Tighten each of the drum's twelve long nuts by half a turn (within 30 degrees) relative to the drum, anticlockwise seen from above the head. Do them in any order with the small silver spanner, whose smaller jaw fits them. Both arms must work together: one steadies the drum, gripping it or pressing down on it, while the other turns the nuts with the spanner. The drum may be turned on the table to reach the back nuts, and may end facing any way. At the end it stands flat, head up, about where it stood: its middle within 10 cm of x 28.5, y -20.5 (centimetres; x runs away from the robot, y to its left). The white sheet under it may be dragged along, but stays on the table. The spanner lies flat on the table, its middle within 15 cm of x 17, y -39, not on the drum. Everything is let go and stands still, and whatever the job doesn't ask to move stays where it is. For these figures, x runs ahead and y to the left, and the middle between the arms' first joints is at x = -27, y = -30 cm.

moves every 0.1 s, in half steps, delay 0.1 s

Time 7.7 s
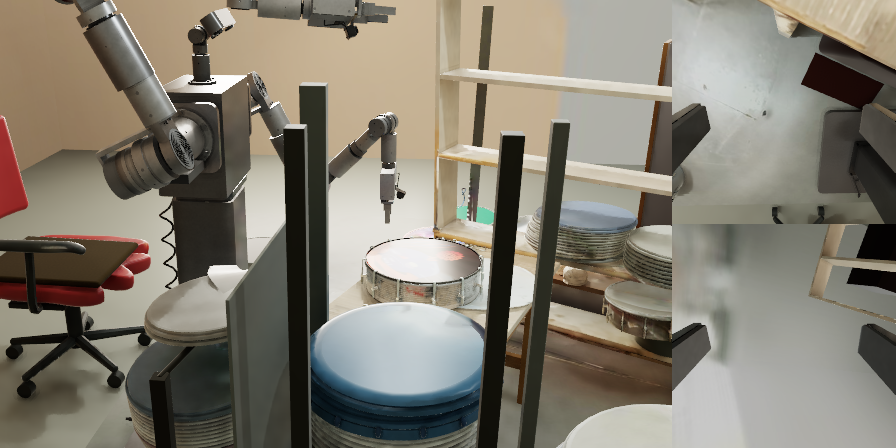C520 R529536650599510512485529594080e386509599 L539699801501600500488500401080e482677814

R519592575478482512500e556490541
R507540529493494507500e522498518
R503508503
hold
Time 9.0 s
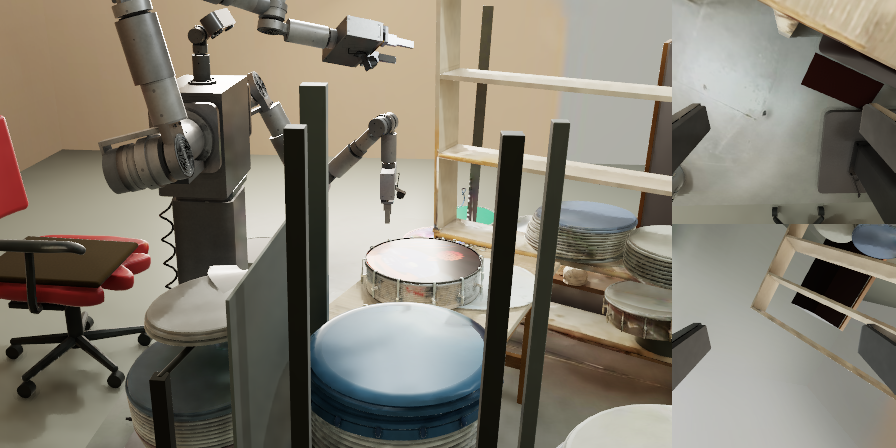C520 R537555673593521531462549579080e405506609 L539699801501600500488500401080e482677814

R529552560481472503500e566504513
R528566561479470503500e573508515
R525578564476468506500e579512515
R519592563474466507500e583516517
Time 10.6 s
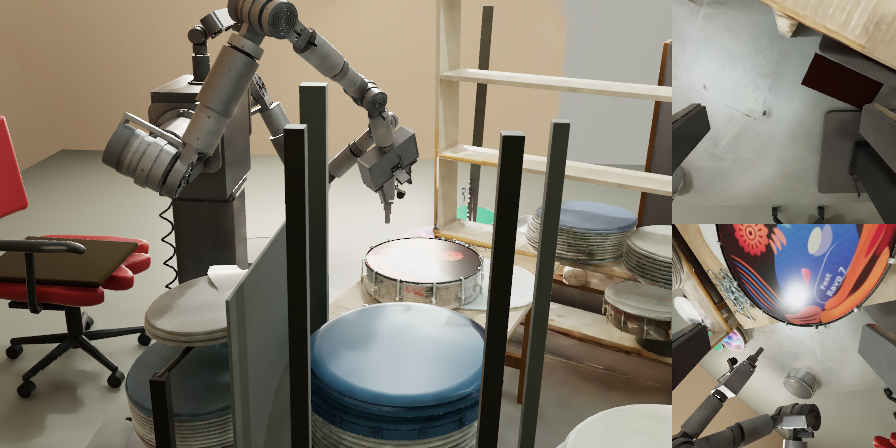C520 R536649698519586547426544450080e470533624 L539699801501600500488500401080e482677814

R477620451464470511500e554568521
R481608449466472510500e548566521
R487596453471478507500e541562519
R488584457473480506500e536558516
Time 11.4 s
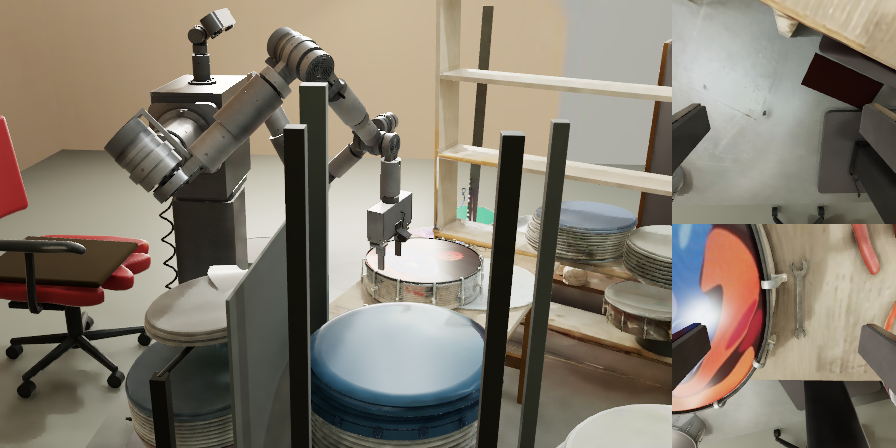C520 R531686678501600507448506415080e486556631 L539699801501600500488500401080e482677814

R499526484490494501500e510522508
R498516491496496501500e506512503
R499506499e503506500
hold
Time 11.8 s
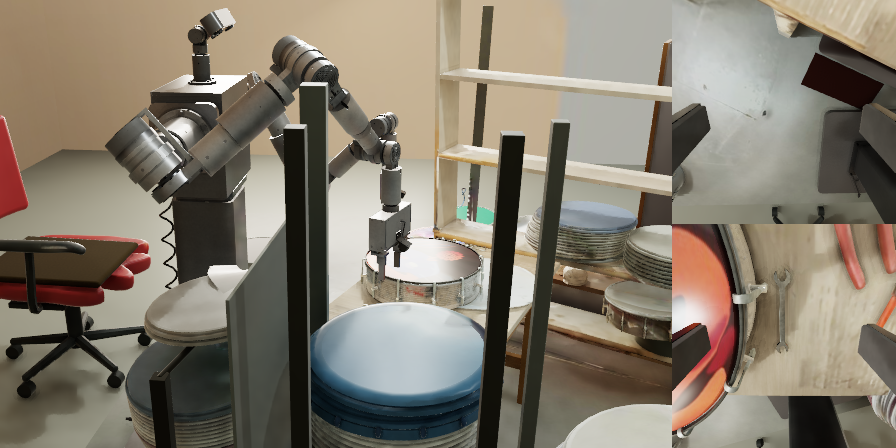C520 R531691675500600501451501413080e488561632 L539699801501600500488500401080e482677814

hold
hold
hold
L499486496499504501460
L499474493499506501460
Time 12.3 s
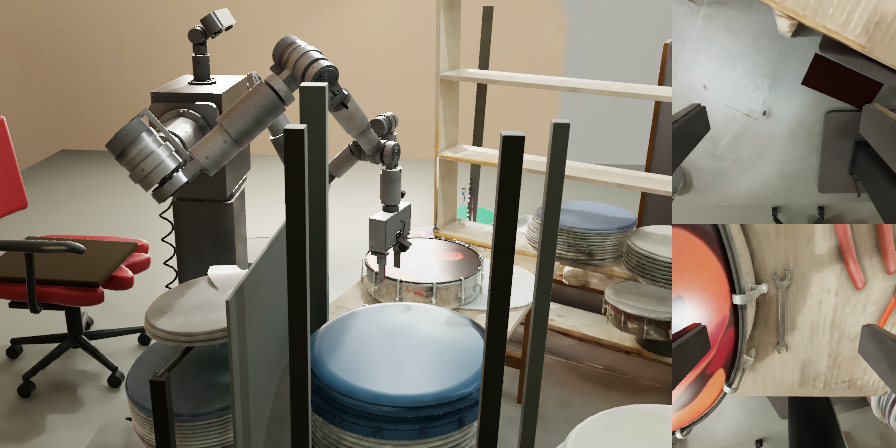C520 R531691675500600500452501412080e488561632 L538698801501600499488500401070e483676813

L504472472497520500472
L504474453496534498488
L505484437494548497495e517486509
L505494425493558495500e516486518
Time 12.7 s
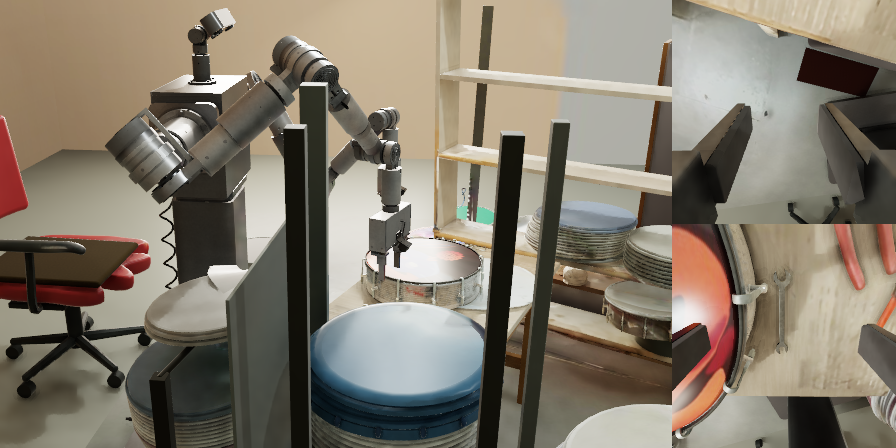C520 R531691675500600500452501412080e488561632 L538694793500600496469497405034e486674812

L507498424493564493500
L509498417493568493500
L510498418495564491500
L513498419493562490500e524476511
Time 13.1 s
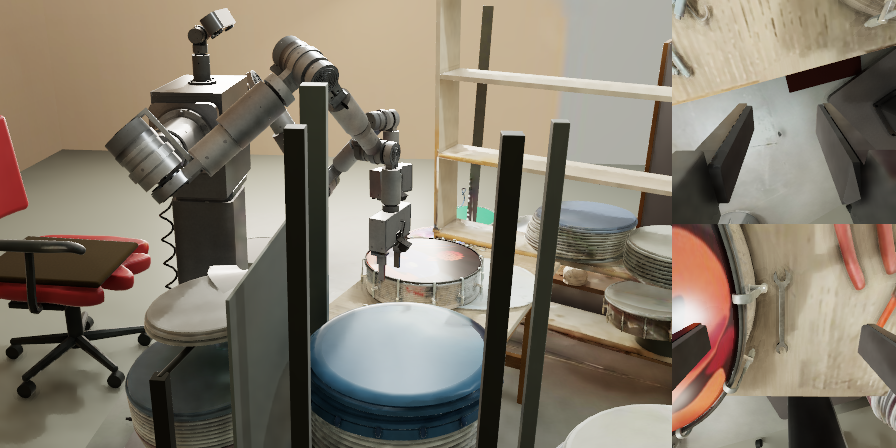C520 R531691675500600500452501412080e488561632 L540693775503599490427495432033e490671814

L511504431495554491500e521478514
L511510450498544491500
L507512466500528494500
L505510482500516497500
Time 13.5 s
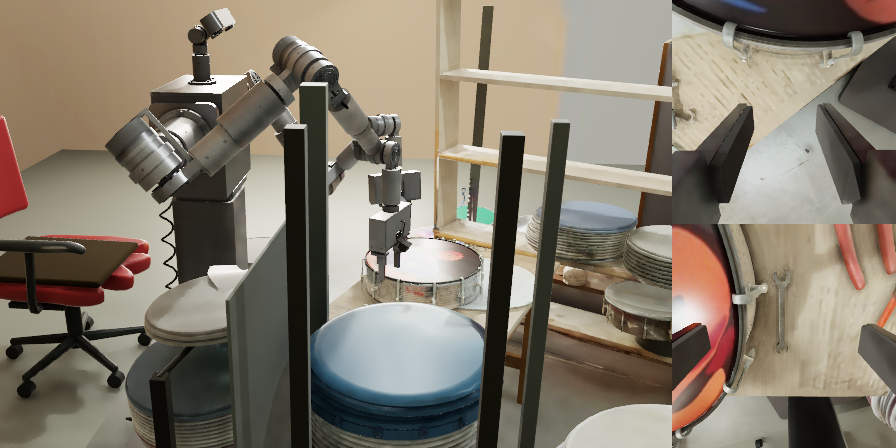C520 R531691675500600500452501412080e488561632 L542693762505599485407499463033e493667815

L503506492499508499500
hold
hold
hold
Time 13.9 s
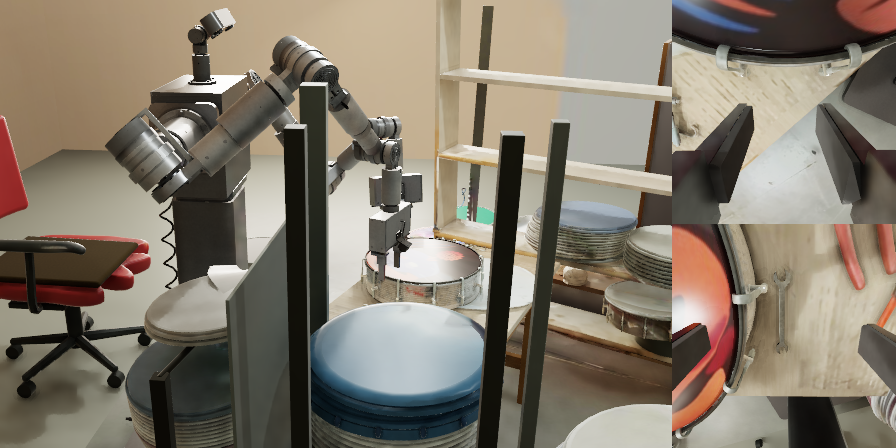C520 R531691675500600500452501412080e488561632 L543695759505599484405500469033e493667815

L500506497
L500512494499498499500
L499522493496498498500
L499532493493500498500
L499540493493500498500
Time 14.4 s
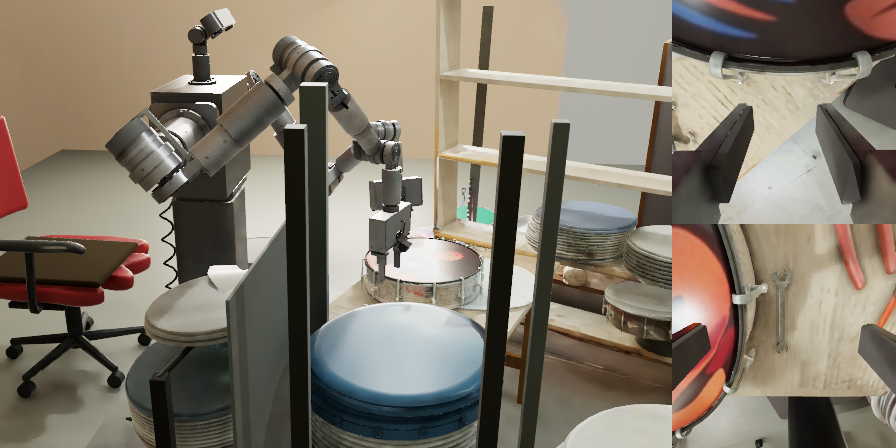C520 R531691675500600500452501412080e488561632 L543698758506598482405500469033e491669815

L499542493494500500500
L501540489494500500500
L502538485493500498500
L501528489
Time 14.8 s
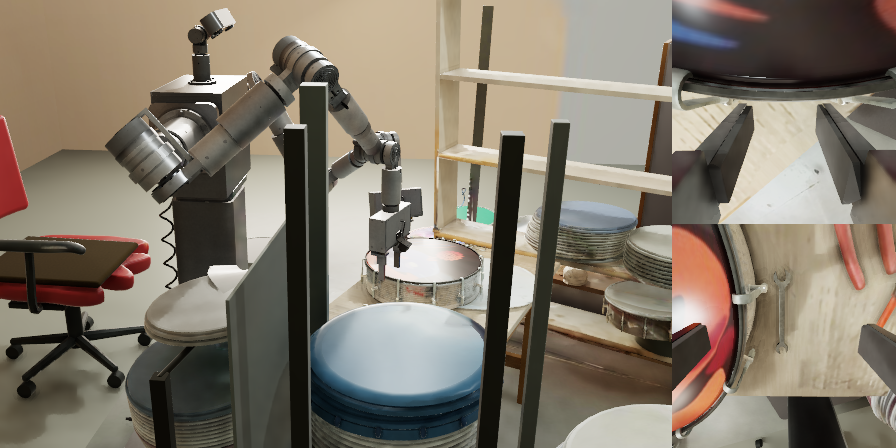C520 R531691675500600500452501412080e488561632 L544706755508597477405501469033e487673817

L500520494
L502508496
hold
hold
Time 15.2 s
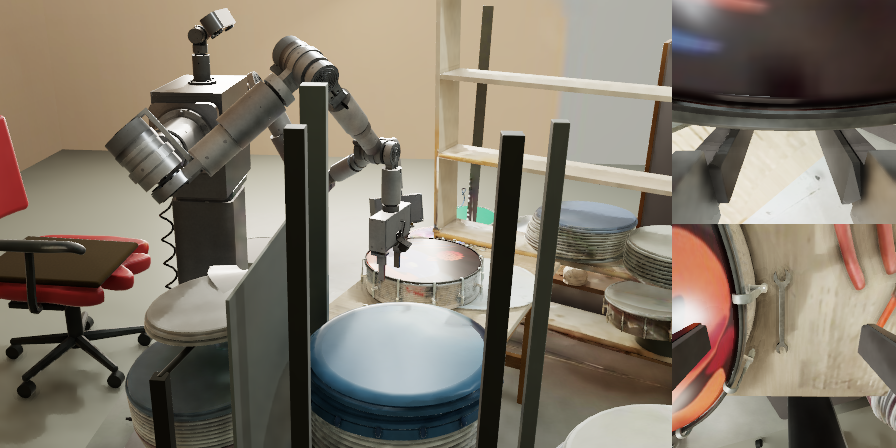C520 R531691675500600500452501412080e488561632 L545709754508597476405500469033e485674817

hold
L499502501497500500540
L500502500497500500540
L500500500500500500530
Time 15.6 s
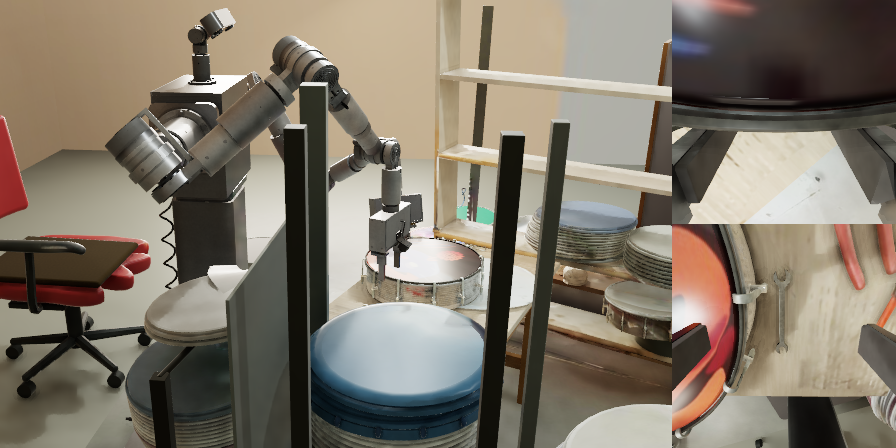C520 R531691675500600500452501412080e488561632 L545709754508596475405500469049e485674817

L500500500500500500530
L499504499500500500530
L500502500500500500530
L501492499501500499530
L501484499504500496530
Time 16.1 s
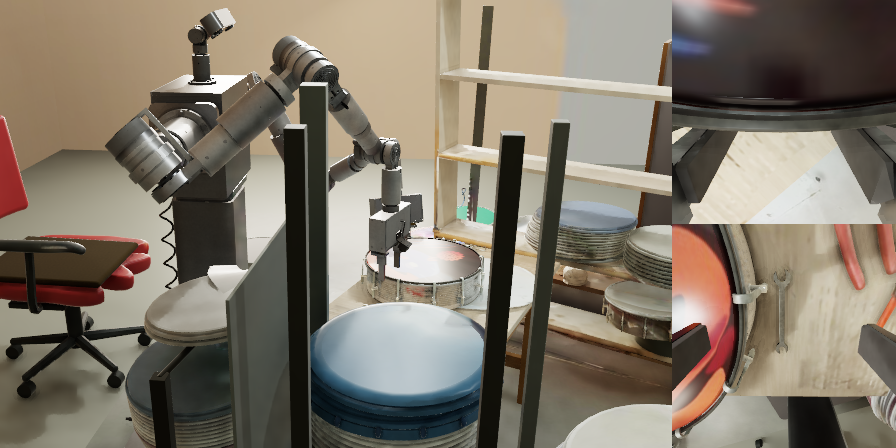C520 R531691675500600500452501412080e488561632 L545709754508596475405500469049e485674817

L508488500504500496530
L520494504501500499530
L528496507500502500530
L532496512500500500530
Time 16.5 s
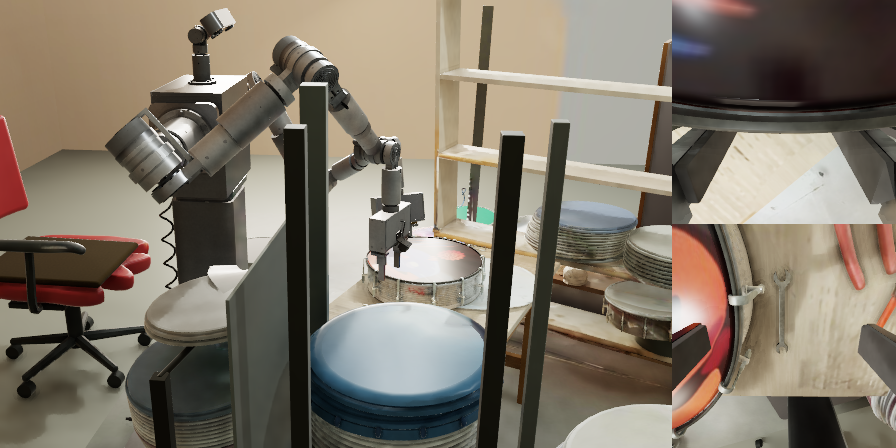C520 R531691675500600500452501412080e488561632 L547708755509597478405502470050e487673817

L536496513500498500530
L536498513500496500530
L532500512500498500530
L528504510497498500530
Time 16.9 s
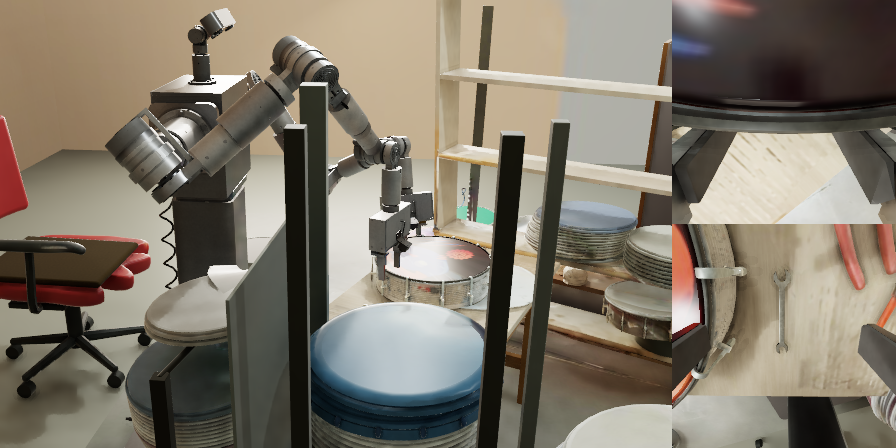C520 R531691675500600500452501412080e488561632 L553708757509597478404502471050e490670817

L521508508496498501530
L511510506496496504530
L506506503497498503530
L501502501500498500530
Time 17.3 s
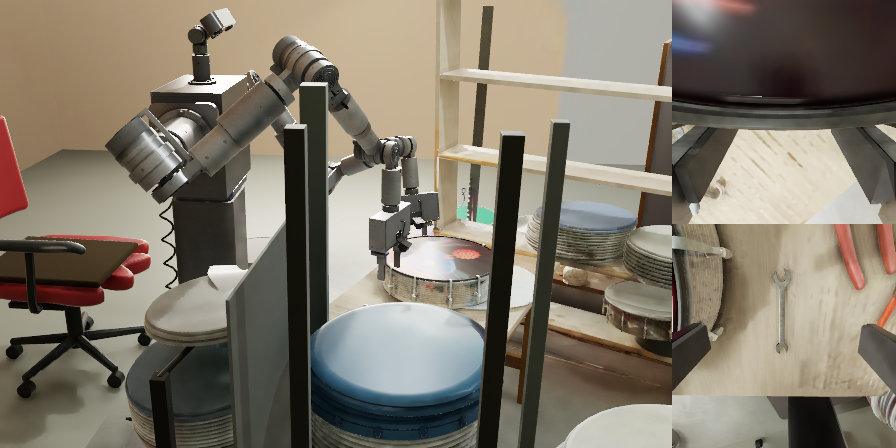C520 R531691675500600500452501412080e488561632 L557709758508596475404501471050e491668818

L500500500500498500530
L500500500500498500530
L499500501500498500530
L500500500499498501530
L500500500499498501530
L501500501500500500530
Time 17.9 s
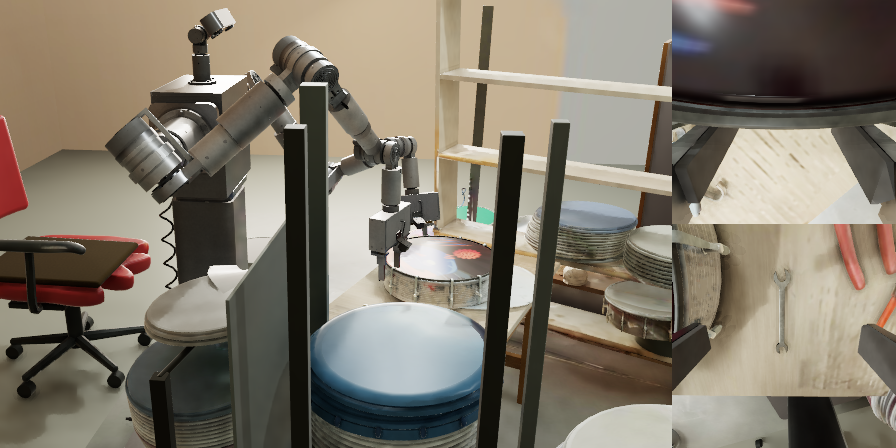C520 R531691675500600500452501412080e488561632 L558709758509596474404501470050e491668818

L500500500500500500530
L500500500500500500530
R494510503501500499460 L501500501500500500530
R490518507501500499460 L500500500500500500530
R482532510501500499460 L500500500500500500530
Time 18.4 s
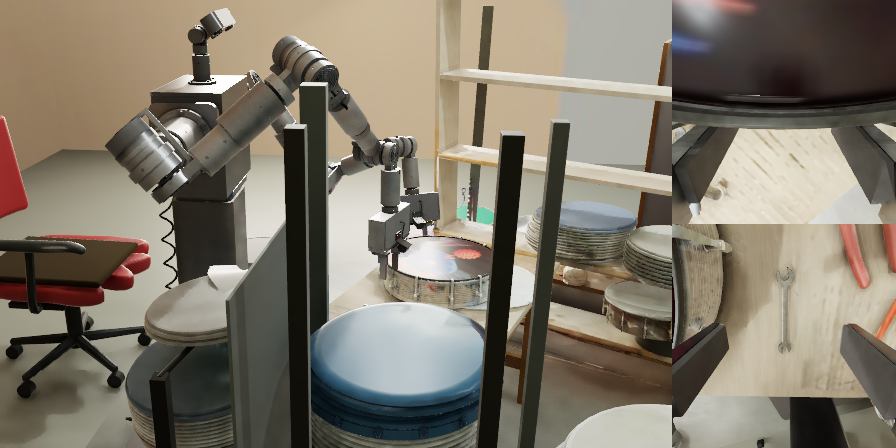C520 R531692675501600501451502413060e488561632 L558709758509596474405501470050e491668818

R478544514504500496473e516528482 L500500500500500500530
R474556516506500497489e521536478 L500500500500500500530
R468562518508500500500 L500500500500500500530
R474564513 L500500500500500500530
